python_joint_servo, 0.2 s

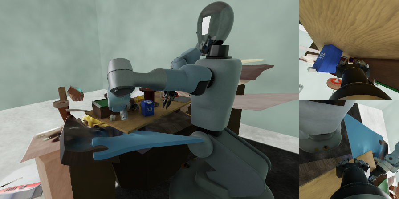R joints -119 -55 101 131 27 -12 -41, 261 83 695, 2 49 -87, 28 83 48, 24. L joints -49 -22 105 -103 89 2 -30, 490 122 642, 37 -83 -42, 83 50 -26, 34. Camera -327 901 1052, 63 -72 -29, -75 -66 -1
right.servo_j([-2.082, -0.966, 1.760, 2.278, 0.474, -0.203, -0.721])
right.gripper.move(0.024)
left.servo_j([-0.860, -0.388, 1.840, -1.801, 1.560, 0.027, -0.530])
left.gripper.move(0.034)

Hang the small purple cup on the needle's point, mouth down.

right.servo_j([-2.034, -0.892, 1.793, 2.236, 0.518, -0.193, -0.752])
right.gripper.move(0.032)
left.servo_j([-0.928, -0.346, 1.821, -1.843, 1.558, -0.034, -0.532])
left.gripper.move(0.000)
